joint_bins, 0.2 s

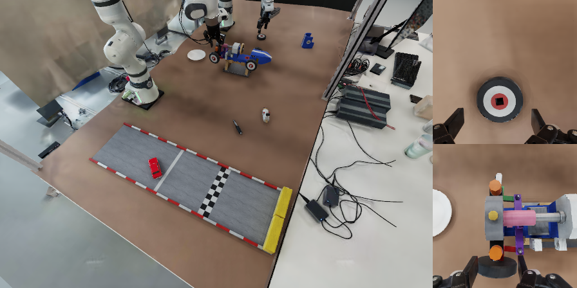R joints 11 -3 49 -143 23 152 -56, 244 -70 180, -2 26 -96, 99 11 1, 56. L joints 4 1 -11 -163 3 163 3, 361 486 57, 0 0 -100, -20 -98 0, 87. Camera 846 -1128 869, -28 48 -83, 87 49 -2

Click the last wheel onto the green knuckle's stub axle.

128 128 128 128 128 128 128 162 128 128 128 128 128 128 128 255
